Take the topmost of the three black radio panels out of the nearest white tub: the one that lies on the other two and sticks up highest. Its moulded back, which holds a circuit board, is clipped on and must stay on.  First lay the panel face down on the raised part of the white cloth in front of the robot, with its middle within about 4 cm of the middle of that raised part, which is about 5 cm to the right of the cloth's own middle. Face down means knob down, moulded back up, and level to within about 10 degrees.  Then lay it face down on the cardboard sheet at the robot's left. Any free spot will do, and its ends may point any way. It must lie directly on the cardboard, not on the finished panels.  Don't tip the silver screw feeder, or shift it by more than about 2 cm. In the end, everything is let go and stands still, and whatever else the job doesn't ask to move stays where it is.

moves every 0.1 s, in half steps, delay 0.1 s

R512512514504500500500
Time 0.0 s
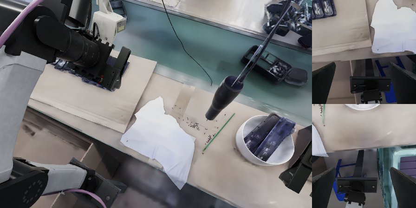C564 R580604252520590538586502449087 L467602320525587542586500450087

R522522526507500500500
R534534543513498502494
R541542550514498504494
R542546552515496505500
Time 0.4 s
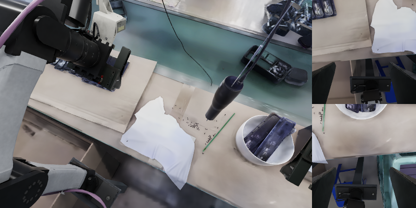C564 R585609258522587543586504449082 L467602320525587542586500450087

R540548553515496505495
R540548553515494505495
R539548556516494504500
R528538541512494505500
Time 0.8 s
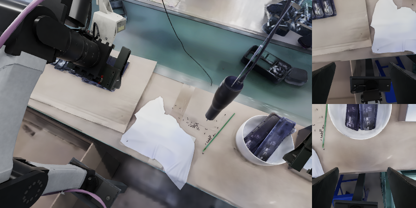C564 R594617267521584550586508450077 L467602320525587542586500450087

R527538542513494506495
R535538549515494505495
R540544553516494504500
R528540541510494506500
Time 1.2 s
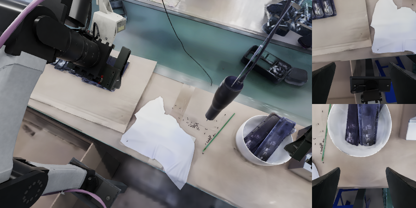C564 R599622274520580556587512451073 L467602320525587542586500450087

R522534534510496506495
R522526534512496505495
R521524532512496505500
R518526527507496505500
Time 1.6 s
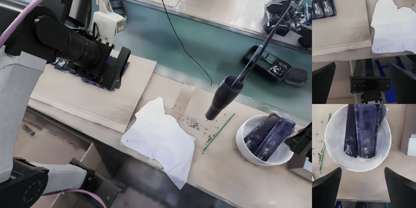C564 R604628280519577561587515453069 L467602320525587542586500450087

R513522523507498505500
R511516519506498503500
R510514517506498503500
R510514517506498503500
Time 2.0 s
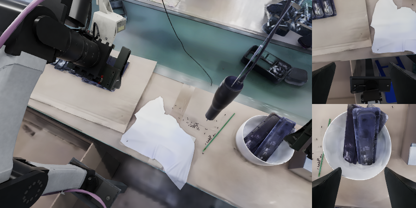C564 R606631282518576563588517455069 L467602320525587542586500450087

R509514516506498503500
R511516515505500504500
R507512512505500504500
R505510509
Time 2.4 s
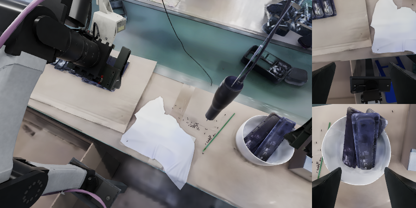C564 R608632284518575564588518455069 L467602320525587542586500450087

R504504507
R503504505
R503504505
R501504506
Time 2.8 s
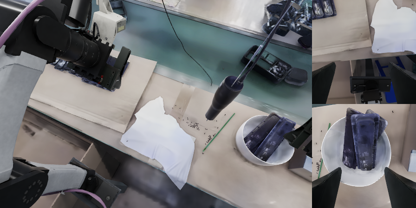C564 R608632284517574564587518455069 L467602320525587542586500450087

R500504504
R499504503
hold
hold
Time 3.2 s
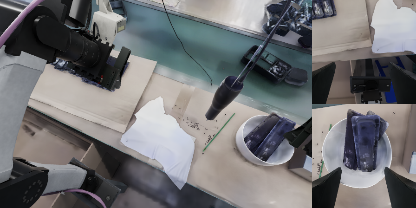C564 R608633285516574565587520455069 L467602320525587542586500450087

hold
hold
R499514503
R499530505
R495556507500498500500
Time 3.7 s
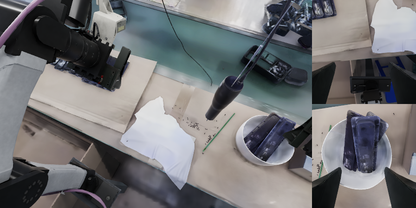C564 R609635286517573566587520456069 L467602320525587542586500450087

R493572511
R491578512498496501500
R490570515
R489546513
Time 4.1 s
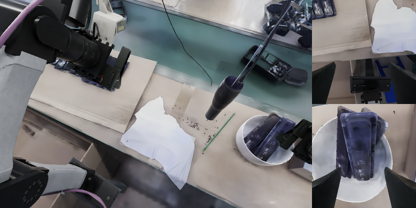C564 R610647287517573566587520456069 L467602320525587542586500450087

R488532519
R492522523
R493522525
R493518516
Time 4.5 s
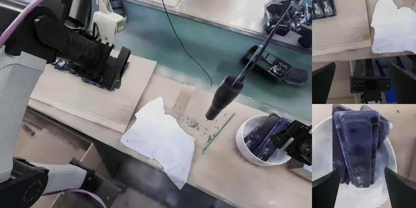C564 R609652289516573567588520457069 L467602320525587542586500450087

R495514515
R497512515
R497512518
R497512518
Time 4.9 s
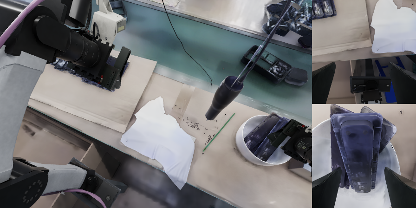C564 R609655291515573567588521457069 L467602320525587542586500450087

R499510519
R501508518
R501502513
R502498511
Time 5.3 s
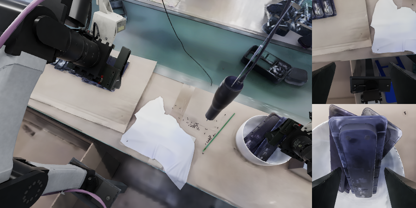C564 R609657292515573567588521457068 L467602320525587542586500450087

R502496508
R502496508
R502496508
R504496507
R504494507
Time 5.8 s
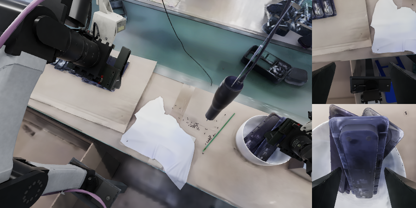C564 R609657293515573566588521457068 L467602320525587542586500450087

R504492507
R506490506
R506490506
R506490506
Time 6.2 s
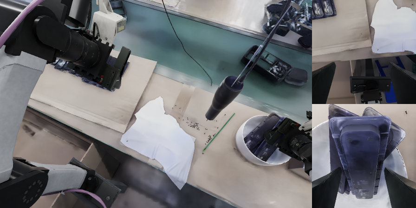C564 R609658293516574565588520456068 L467602320525587542586500450087

R503490505
R502492503
R499496503
hold
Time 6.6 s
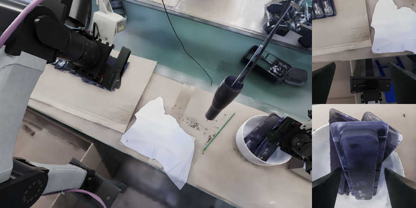C564 R610657293517573566588519456068 L467602320525587542586500450087

hold
hold
R498498501502500499460
R498498501502500499460
R499500498502500499460
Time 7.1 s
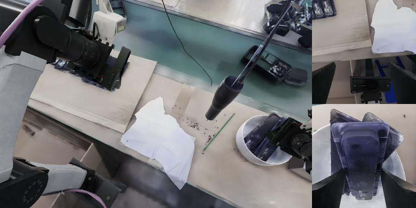C564 R609657294517573566588519457055 L467602320525587542586500450087

R499500498502500499460
R499500498500500500460
R497486499
R498474501
R498448504
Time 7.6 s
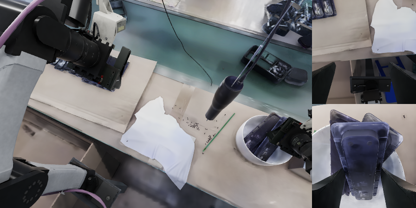C564 R609657293516574566588519456055 L467602320525587542586500450087

R501424509
R505394513506500494490
R509372516508500493490
R498368504504494491490
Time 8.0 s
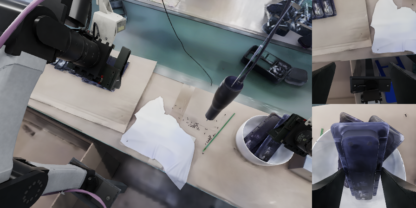C564 R608648294513576563587521456055 L467602320525587542586500450087

R487372494502488487490
R471410473494476485490
R460440459487466482490
R454464448484458479490
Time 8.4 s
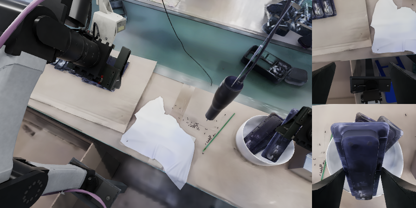C564 R604637291509579560590519460055 L467602320525587542586500450087

R453474446483452478490
R452478440480450477490
R447486436478450478490
R445498433476450479490
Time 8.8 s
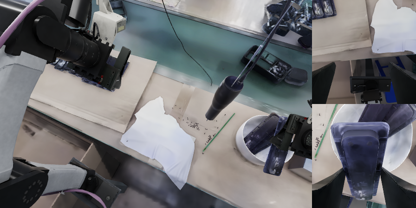C564 R595635282501586550598509482055 L467602320525587542586500450087

R445506428474452483490
R445508425472452484490
R447508424472452484490
R445508425472452484490
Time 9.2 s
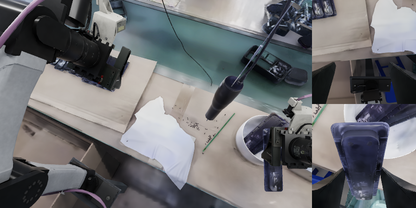C564 R587636273496592539600504501055 L467602320525587542586500450087

R445508425472452484490
R447508424472452484490
R449510423470452485490
R449510428470454485490
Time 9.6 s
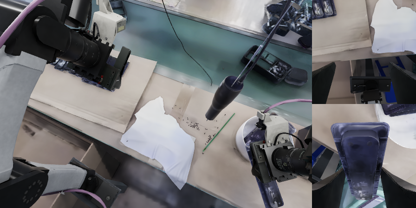C564 R576638262494597522596500528055 L467602320525587542586500450087

R449512432469454486490
R448514442469454486490
R448516449469454486490
R441520465478462490490
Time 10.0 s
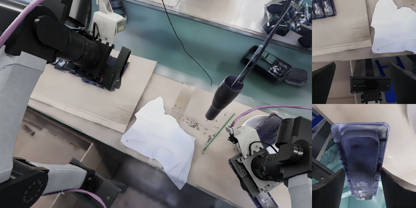C564 R566640255496600506586500551055 L467602320525587542586500450087

R433522476486470492490
R431522480491476496490
R431522496495482496490
R432524509496488498490
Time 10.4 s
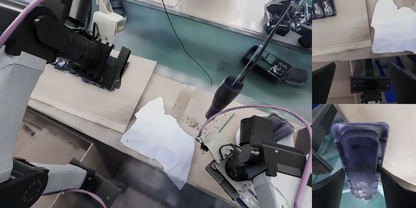C564 R553644255498600501575501566055 L467602320525587542586500450087

R431528517497490499490
R456524504495496499490
R456530504490496499490
R449534511490494499490
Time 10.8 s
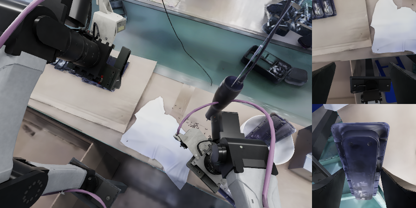C564 R544646260498600503571499571055 L467602320525587542586500450087

R435538524493490500490
R457526513493494500490
R461522520496494500490
R456520535498492501490
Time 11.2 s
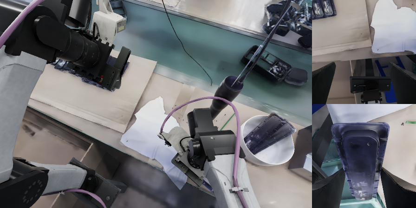C564 R535652264498600500566501575055 L467602320525587542586500450087

R441522550500486500490
R458512536500490500490
R465510543501496502490
R466512557
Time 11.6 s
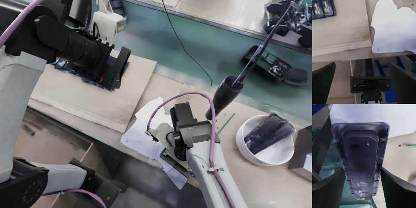C564 R527655271498600500561501580055 L467602320525587542586500450087

R455518570502502503490
R466514545
R473512550502504503490
R477510564503504505490
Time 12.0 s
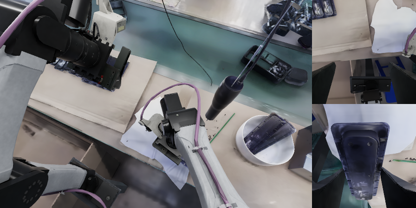C564 R521658280497600501561500579055 L467602320525587542586500450087

R473514578503504505490
R479514551
R481518543
R481518543500500504490
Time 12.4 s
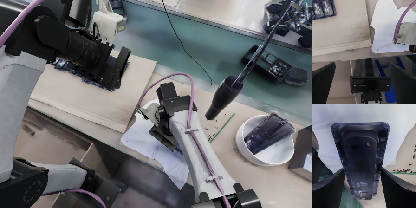C564 R518661291496600504562500578055 L467602320525587542586500450087

R482520545
R488516528
R493520516
R495522507
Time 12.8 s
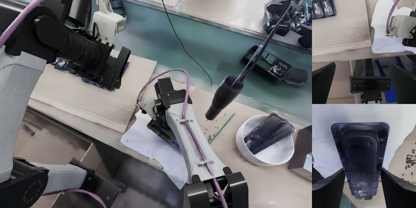C564 R517665296495600504562500578055 L467602320525587542586500450087

R496526505
R498528497
R498528489494500501490
R500532484491500501490
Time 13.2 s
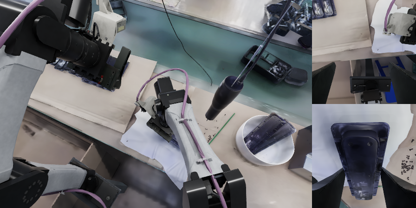C564 R516666299494600508562498578055 L467602320525587542586500450087

R502536480491500501490
R501538478488500500490
R503536477488500500490
R503530477490500499490
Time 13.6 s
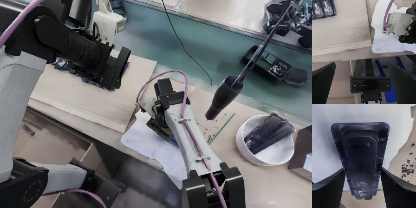C564 R516669300494599508562498578055 L467602320525587542586500450087

R501524478490500499490
R502520480490500499490
R502518480490500499490
R502518480490500499490
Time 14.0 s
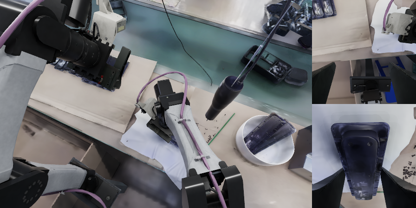C564 R516670299494600508562498578055 L467602320525587542586500450087

R502518480490500499490
R503516482491500501490
R503512485493500500490
R501506490
R500504493
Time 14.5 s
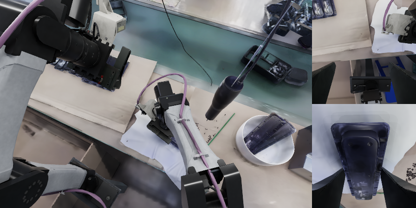C564 R516671298494600505562500578055 L467602320525587542586500450087

R501504495
R500504496
R500504496
R500504496
R500504496
R500504496
R500504496
R501504497
R501504497
R501504497
R501502497
R501504497
R501504497498500501514
R501504497498500501511
R501504497498500501509
R503500505
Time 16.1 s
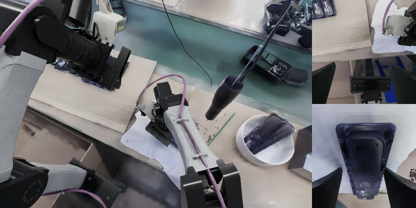C564 R515671297494600504562501579066 L467602320525587542586500450087

R503500505
R503500505
R502494503502502499508 L503506498497494499500
R502488503502500499508 L508510498496488500500
R502478503502500499515 L517522493493478500500
R504468507504500500510 L523532491488470500500
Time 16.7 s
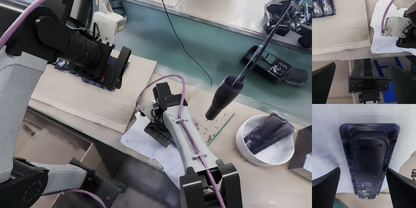C564 R514671296493600502561502579077 L469603319524588541588498453087

R505444513506502499506 L524540489487460501500
R508422518508502498500 L526540489487452498500
R513412506513502499500 L526542492487450501500
R516410495522502501500 L524538493488450500500
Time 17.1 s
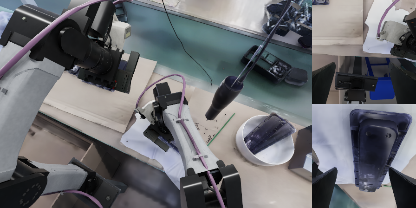C564 R515668292494600495561507579082 L473609317516591538595496470087

R519412480522500501500 L519534496491458501500
R525414463522500501500 L517532497491460501500
R528426452519500501500 L517532497491462501500
R531440443516500500500 L519534496491462501500
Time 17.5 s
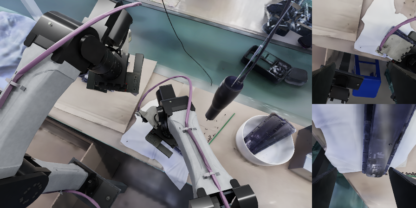C564 R519661282494600496562507578082 L476613315509593536599494490087

R535444445519500501500 L519534493489462502500
R538446450522498501500 L519534493489462502500
R542444453522498501500 L519534493489462502500
R547448457521496500500 L517536490489462502500
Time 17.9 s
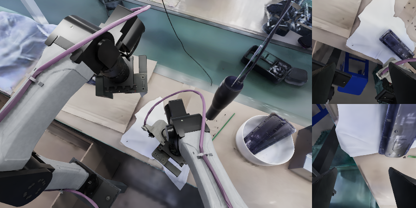C564 R525658268494600495564507577082 L480618315504595532600494507087

R552450458519496501500 L516536488489464502500
R557454458519494501500 L516536488488464503500
R561454462518494499500 L517536490488464503500
R565456460516492500500 L519536489488464503500
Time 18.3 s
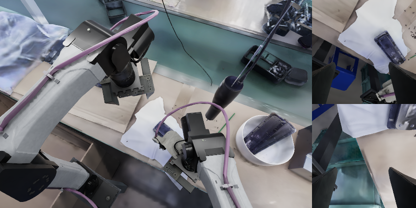C564 R533655259493600498565506576082 L484623313499596527597494525087

R567458464516492500500 L518536487489464504500
R569460463515490498500 L517536486489464504500
R570460464517490497500 L518536487489462504500
R570462464517488497500 L516534488489462504500
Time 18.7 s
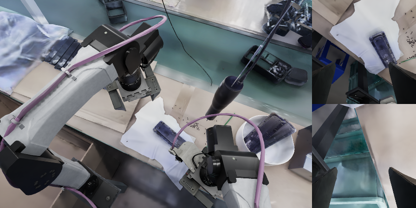C564 R545652250492600498566507575082 L487627312495598521591495541087

R547468482517488497500 L523540484486458504500
R523472500516488495500 L530546480485456502500
R508478509514488496500 L543558475487458501500
R505478509513492495500 L554564469487460498500
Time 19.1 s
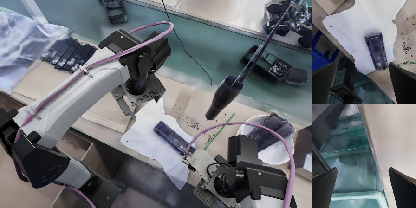C564 R550650246491600499564506576082 L491633310490599514581500558087

R505478509513494495500 L557562471491464496500
R506476510513496495500 L543546478493472495500
R506480510511496496500 L535538480494476497493
R505486509507498496500 L531534482494480497493
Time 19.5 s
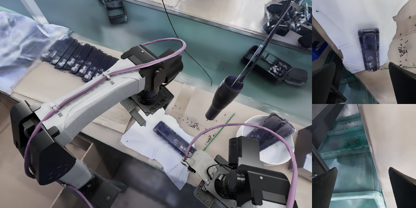C564 R550649246492600502563503578082 L499641307491599510572499569084

R505490509 L530536480493482500500
R504490507 L526534481493486500500
R504490507 L522528483493488500500
R504490507 L519524485495490499500
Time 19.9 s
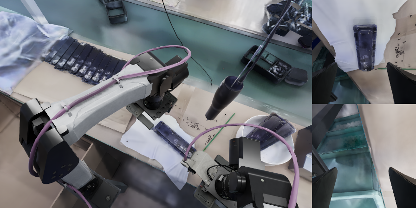C564 R550649246493600503562502578082 L503645305492599508567499574081

R504492507 L515522487495490499500
R502496503 L515522487494492501500
L515524487494494501500
L515524487494494501500
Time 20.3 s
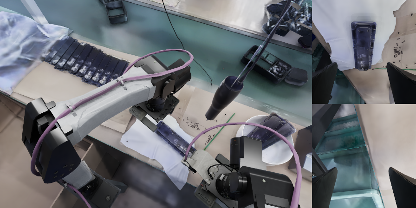C564 R551648247494600504562501578082 L506647304492599507564500577081

L509518488496496500500
L505514488
L504512491
L504510491
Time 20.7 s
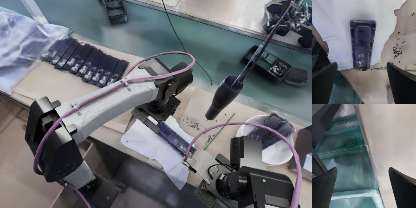C564 R551648247494600504562501578082 L506648304492599507562499578081

L502510492
L502510492
L502510492
L501506495
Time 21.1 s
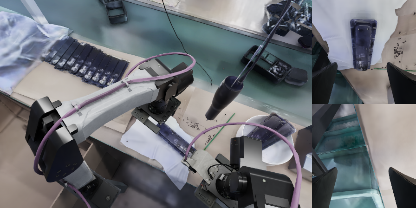C564 R551648247494600504562501578082 L507648303492600506562501578081

L501502497
hold
hold
L508518493
L518536487500502500500
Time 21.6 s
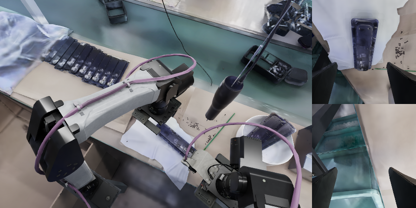C564 R551648247494600504562501578082 L507649303493600505562500578081

L528556477498506501500
L529562474497506502500
L523554475
L515548482
